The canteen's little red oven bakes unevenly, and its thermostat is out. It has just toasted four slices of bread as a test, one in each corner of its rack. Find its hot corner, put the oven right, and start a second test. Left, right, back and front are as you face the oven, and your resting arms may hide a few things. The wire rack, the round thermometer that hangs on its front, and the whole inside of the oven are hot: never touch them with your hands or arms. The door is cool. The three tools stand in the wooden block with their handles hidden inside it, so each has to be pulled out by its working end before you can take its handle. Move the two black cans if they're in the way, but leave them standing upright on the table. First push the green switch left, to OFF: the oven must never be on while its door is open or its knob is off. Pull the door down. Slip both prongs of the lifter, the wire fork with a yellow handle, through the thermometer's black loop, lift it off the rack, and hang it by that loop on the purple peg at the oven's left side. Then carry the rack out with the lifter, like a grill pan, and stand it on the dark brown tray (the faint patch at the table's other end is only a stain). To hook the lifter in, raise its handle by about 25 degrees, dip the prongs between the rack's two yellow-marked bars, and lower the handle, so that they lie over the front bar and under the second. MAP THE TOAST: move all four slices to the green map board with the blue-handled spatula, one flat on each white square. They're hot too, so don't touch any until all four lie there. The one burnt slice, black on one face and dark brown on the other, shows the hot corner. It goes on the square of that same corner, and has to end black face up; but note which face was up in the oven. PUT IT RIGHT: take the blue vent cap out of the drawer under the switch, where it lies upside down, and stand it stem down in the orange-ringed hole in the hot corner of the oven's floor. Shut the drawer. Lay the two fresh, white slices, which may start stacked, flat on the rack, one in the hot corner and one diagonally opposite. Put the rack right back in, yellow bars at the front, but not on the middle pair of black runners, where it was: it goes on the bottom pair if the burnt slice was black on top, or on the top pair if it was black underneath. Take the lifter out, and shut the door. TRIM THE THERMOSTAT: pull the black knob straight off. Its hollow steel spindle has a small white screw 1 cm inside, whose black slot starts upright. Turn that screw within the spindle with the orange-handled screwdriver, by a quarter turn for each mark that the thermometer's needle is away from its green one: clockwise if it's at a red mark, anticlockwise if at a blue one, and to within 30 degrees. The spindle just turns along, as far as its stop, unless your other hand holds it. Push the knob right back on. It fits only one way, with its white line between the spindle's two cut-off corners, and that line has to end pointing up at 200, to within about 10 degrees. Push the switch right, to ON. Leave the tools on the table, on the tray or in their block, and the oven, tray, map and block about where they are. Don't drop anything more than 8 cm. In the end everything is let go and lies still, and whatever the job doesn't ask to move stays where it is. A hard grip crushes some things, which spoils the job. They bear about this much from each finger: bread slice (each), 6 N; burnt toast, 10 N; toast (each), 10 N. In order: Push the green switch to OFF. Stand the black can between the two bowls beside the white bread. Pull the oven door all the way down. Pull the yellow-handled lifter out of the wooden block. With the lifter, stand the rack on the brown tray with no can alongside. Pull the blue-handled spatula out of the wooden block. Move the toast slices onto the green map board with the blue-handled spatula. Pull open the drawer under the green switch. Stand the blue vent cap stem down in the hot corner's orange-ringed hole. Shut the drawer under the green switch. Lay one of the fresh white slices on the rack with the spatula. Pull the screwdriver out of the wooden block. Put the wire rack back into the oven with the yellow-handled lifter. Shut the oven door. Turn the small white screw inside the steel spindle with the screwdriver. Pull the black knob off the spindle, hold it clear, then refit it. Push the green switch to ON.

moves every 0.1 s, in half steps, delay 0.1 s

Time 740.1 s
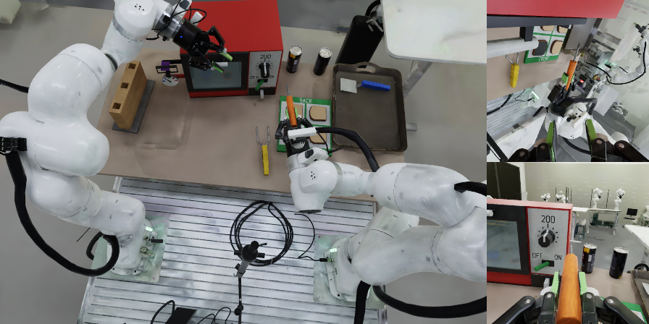C567 R546742401491502600599493509024e620659284 L493708419581549467559430540037e405658328

R516506496501502506490
R514506496501502506490
R512504497501500506490
R512506497501500506490
R514504498501500506490
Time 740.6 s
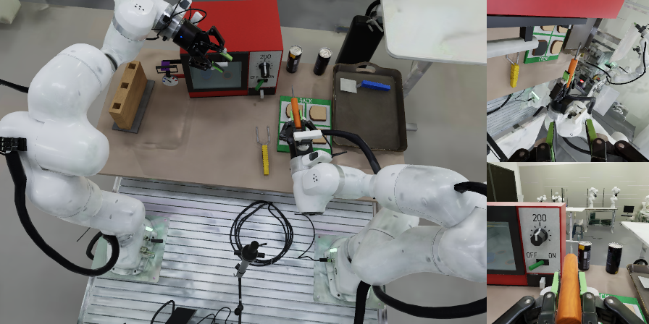C567 R549744401493501600600497507024e621659284 L493708419581549467559430540037e405658328

R512502499503502506490
R504500498e511502509
R498500498e511502509
hold
hold
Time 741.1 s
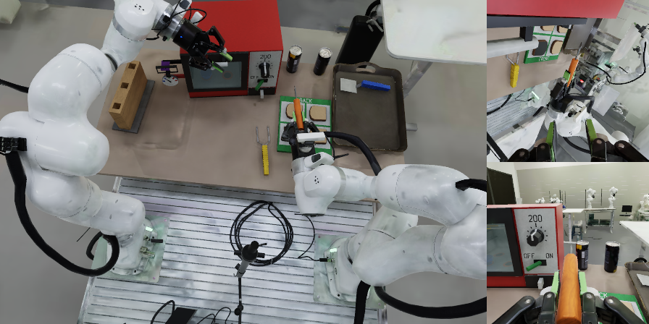C567 R551745400494500600600500506024e622659285 L493708419581549467559430540037e405658328

hold
hold
L521516508507498507520
L540532516514498515520
L561540521518496520517
L559540524521496522508
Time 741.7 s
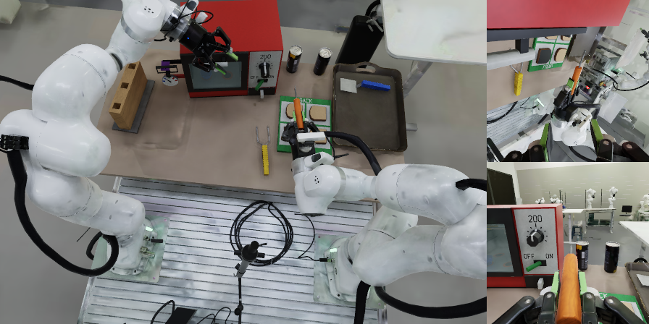C567 R551744400494500600600500506024e622659285 L498712421577557471564432536053e407658328

L542532519516498516500
L544530515518498518500
L543536521523496524500
L550534519527496529500
L546532517527498527500
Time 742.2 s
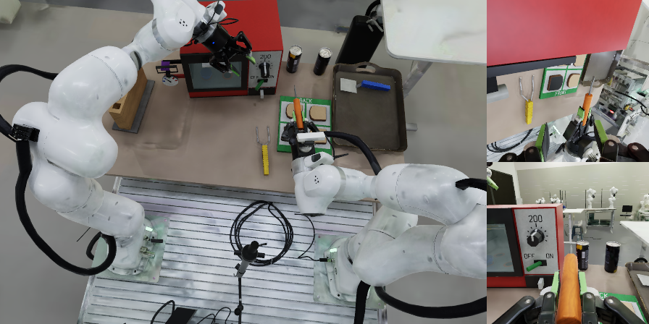C567 R551744400494500600600500506024e622659285 L512722426563577487577441524057e411659331

L534528520527496527500
L532526517527496527500
L531522511527496527500
L526520513527496525500
L522518514527496525500
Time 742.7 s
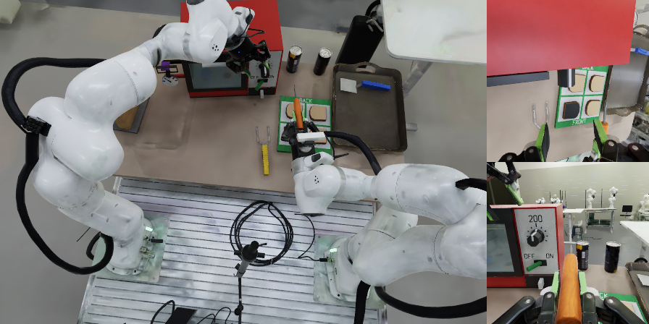C567 R551744400494500600600500506024e622659285 L519728430542590509589457513057e415660332

L521516510527496525500
L519514508529496525500
L517512508529496525500
L513512507529496525500
L511510507529496523500
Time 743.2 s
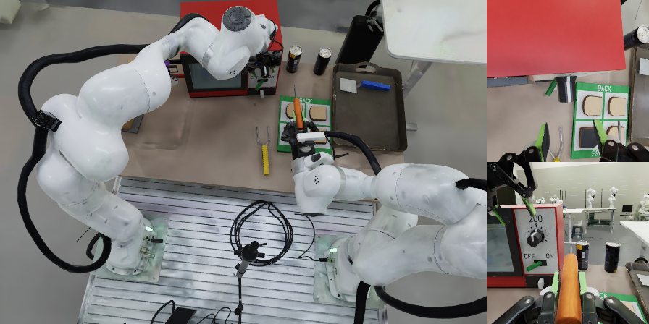C567 R551744400494500600600500506024e622659285 L523732432521592533597476507057e419661333

L506506503518498514500
L506504501520498514500
L504504504524496519500
L512508497533496523500
L510508497530496521500
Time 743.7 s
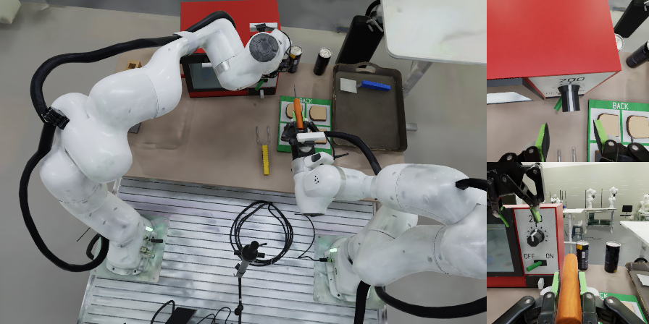C567 R551744400494500600600500506024e622659285 L525734433504585553600492506057e422662334

L500504504526496515500
L502504500519496512500
L504502498509500507500
hold
hold
